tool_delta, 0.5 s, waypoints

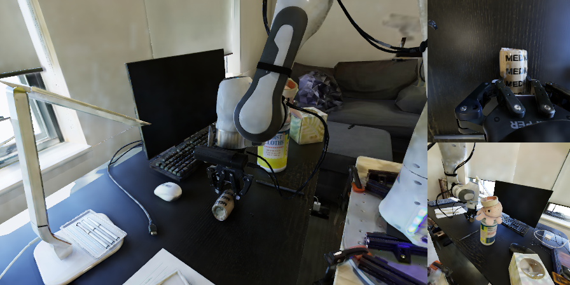R 20 454 535, -8 98 -17, -87 1 49, 43. Camera 483, -2 44 90, 100 5 0

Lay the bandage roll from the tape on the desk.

R502509501499500501460
